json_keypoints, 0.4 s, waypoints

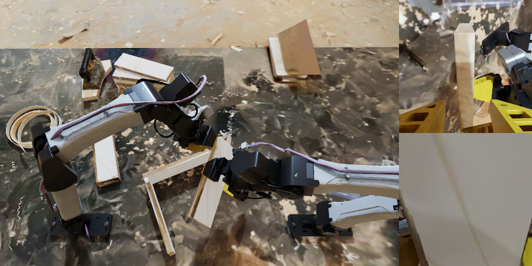R 90 -47 198, 25 68 -69, -24 -65 -72, 79. L 170 -22 248, -24 -63 -74, -25 -69 67, 39. Camera -155 -11 859, 52 1 -85, 1 -100 -1
{"right": {"points": [59.5, -128.6, 280.3, 101.5, -15.0, 233.6, 77.7, -79.1, 161.6]}, "left": {"points": [198.8, 53.6, 336.3, 163.0, -42.6, 267.5, 177.7, -1.7, 227.8]}}

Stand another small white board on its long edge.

{"right": {"points": [59.4, -129.1, 279.8, 99.5, -19.9, 227.6, 79.1, -75.9, 165.6]}, "left": {"points": [196.6, 43.3, 324.0, 161.0, -53.2, 255.3, 176.0, -11.3, 215.0]}}
